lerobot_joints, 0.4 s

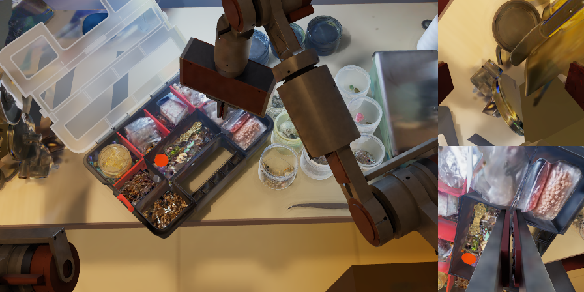R joints 155 -112 -103 -45 5 108 52, 535 -16 121, 3 6 -100, -42 -91 -7, 1. L joints -120 -107 85 -103 23 131 -127, 473 414 116, -1 0 -100, 68 73 -1, 84. Camera 63 5 986, 42 -1 -91, -3 -100 0
{"right_j1.pos": 154.6, "right_j2.pos": -111.8, "right_j3.pos": -103.3, "right_j4.pos": -44.9, "right_j5.pos": 5.3, "right_j6.pos": 108.0, "right_j7.pos": 51.6, "right_grip.pos": 2, "left_j1.pos": -120.0, "left_j2.pos": -107.1, "left_j3.pos": 85.5, "left_j4.pos": -102.5, "left_j5.pos": 22.5, "left_j6.pos": 130.8, "left_j7.pos": -127.0, "left_grip.pos": 100}

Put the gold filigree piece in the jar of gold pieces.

{"right_j1.pos": 161.7, "right_j2.pos": -114.7, "right_j3.pos": -120.8, "right_j4.pos": -31.5, "right_j5.pos": 23.2, "right_j6.pos": 97.4, "right_j7.pos": 82.5, "right_grip.pos": 2, "left_j1.pos": -120.0, "left_j2.pos": -107.1, "left_j3.pos": 85.5, "left_j4.pos": -102.5, "left_j5.pos": 22.5, "left_j6.pos": 130.8, "left_j7.pos": -127.0, "left_grip.pos": 100}
